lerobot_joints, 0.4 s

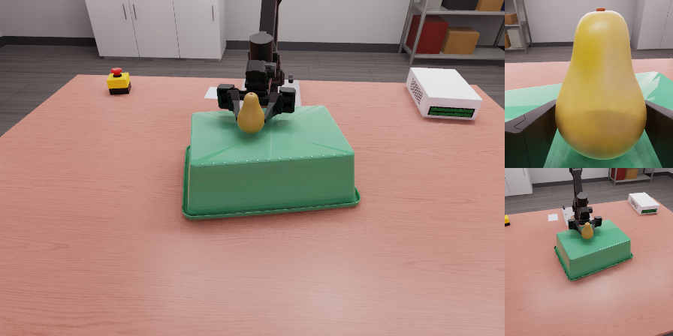R joints -4 86 32 42 0 0, 427 -34 166, 98 -8 -20, -8 -100 -1, 56. Camera 1130 12 545, -80 -5 -59, -6 100 0
{"j1.pos": -4.5, "j2.pos": 85.6, "j3.pos": 31.8, "j4.pos": 42.1, "j5.pos": 0.0, "j6.pos": 0.2, "grip.pos": 65}

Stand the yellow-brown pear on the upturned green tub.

{"j1.pos": -4.6, "j2.pos": 87.1, "j3.pos": 31.0, "j4.pos": 44.4, "j5.pos": -0.4, "j6.pos": 0.1, "grip.pos": 49}
